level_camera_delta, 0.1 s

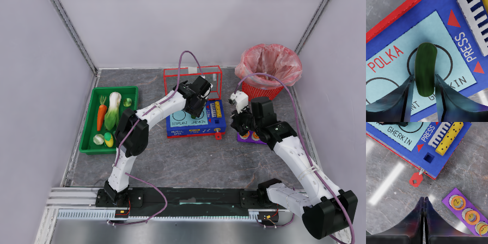R 183 761 419, -48 64 60, 78 1 62, 0. L 34 851 529, 22 89 40, 86 1 -51, 28. Camera 949, -2 87 49, 100 3 0

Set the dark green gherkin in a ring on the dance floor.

R500500500 L503495501502500498481
